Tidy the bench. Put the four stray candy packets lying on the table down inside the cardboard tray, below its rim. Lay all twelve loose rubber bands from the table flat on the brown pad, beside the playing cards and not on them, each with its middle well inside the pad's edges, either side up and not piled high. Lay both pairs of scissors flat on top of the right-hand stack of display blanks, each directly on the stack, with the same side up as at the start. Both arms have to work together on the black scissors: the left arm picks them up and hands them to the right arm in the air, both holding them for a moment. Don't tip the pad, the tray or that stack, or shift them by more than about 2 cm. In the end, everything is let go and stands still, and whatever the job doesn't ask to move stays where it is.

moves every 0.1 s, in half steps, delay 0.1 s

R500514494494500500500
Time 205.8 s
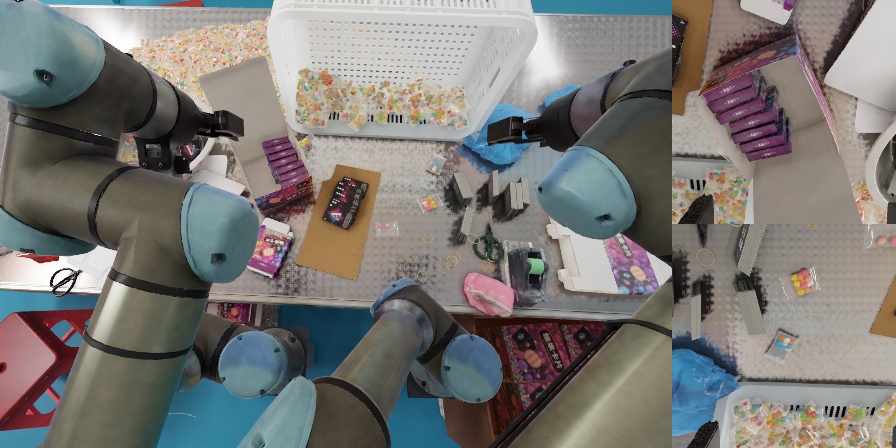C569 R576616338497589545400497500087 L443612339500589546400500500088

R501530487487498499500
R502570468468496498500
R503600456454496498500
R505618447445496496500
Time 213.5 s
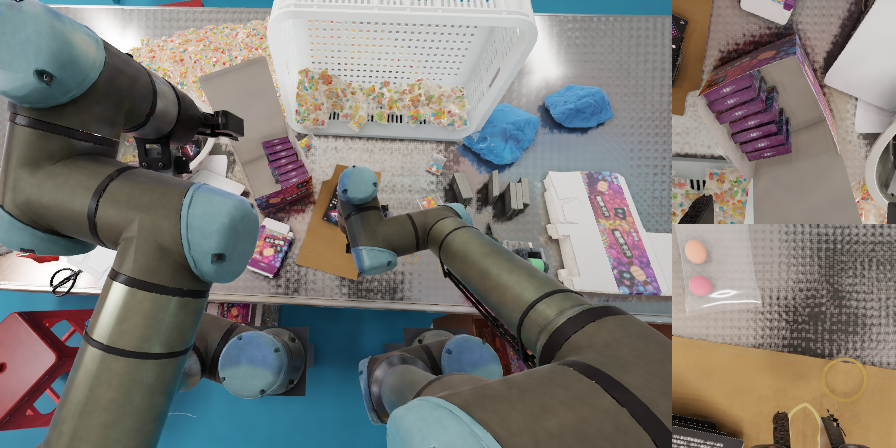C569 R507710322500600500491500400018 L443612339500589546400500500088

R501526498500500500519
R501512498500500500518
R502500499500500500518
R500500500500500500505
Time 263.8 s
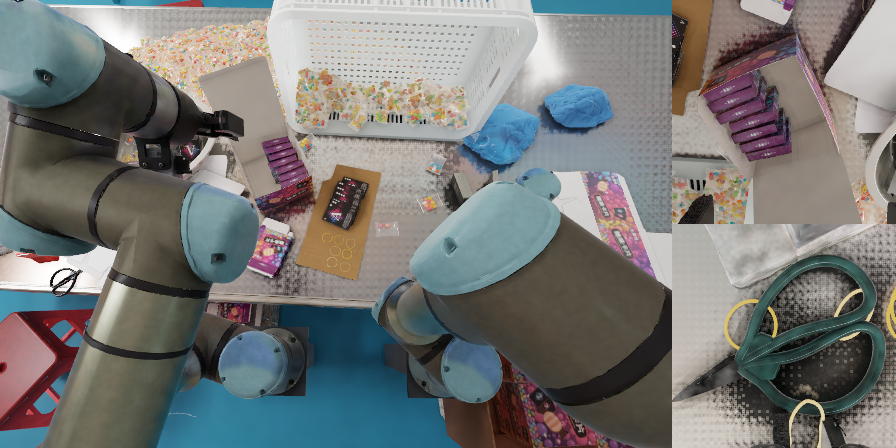C569 R595714325500600500451500413016 L443612339500589546400500500088

hold
hold
hold
R500476500
R500452500
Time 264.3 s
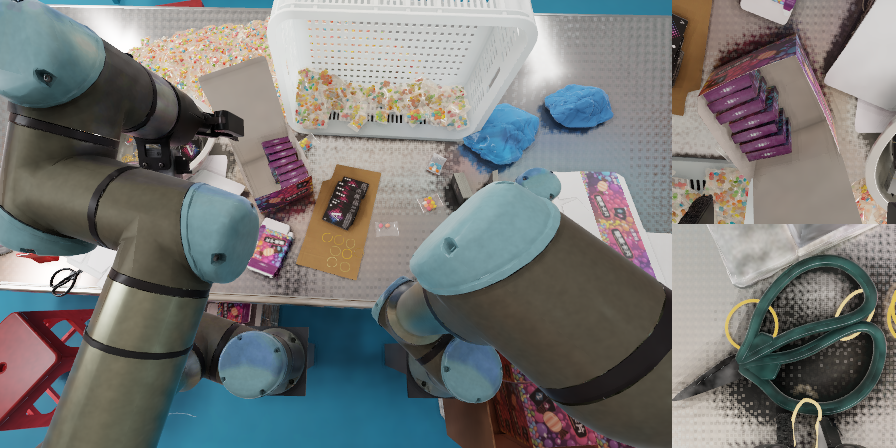C569 R595713325499600500451499413015 L443612339500589546400500500088

R502432501
R502432501
R502456501
R501480502
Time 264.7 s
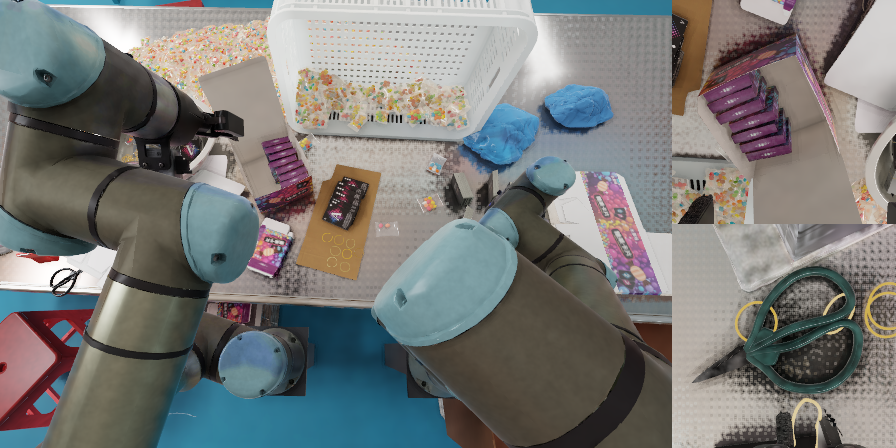C569 R595702325500600500451500413015 L443612339500589546400500500088

hold
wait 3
R500480500
R498462501
R465452499500506500500
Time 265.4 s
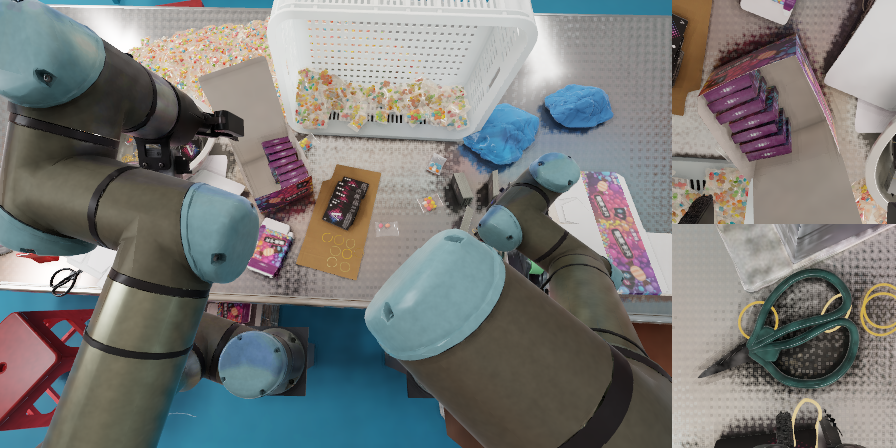C569 R595699325499600500451499413015 L443612339500589546400500500088

R431456497500510500500
R383474493499514498500
R357490490499516498500
R337502486500518500500
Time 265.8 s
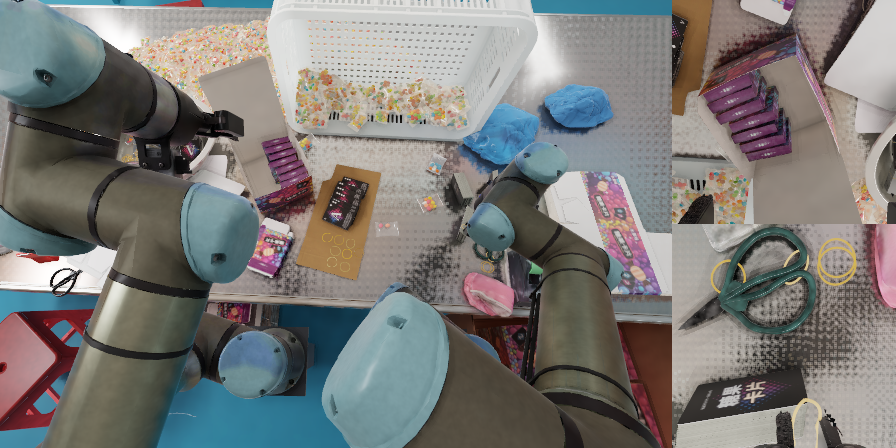C569 R577693324500600500444500417015 L443612339500589546400500500088

R340500488500520500500
R338500488500520500500
R338500488500520500500
R340500488500520500500
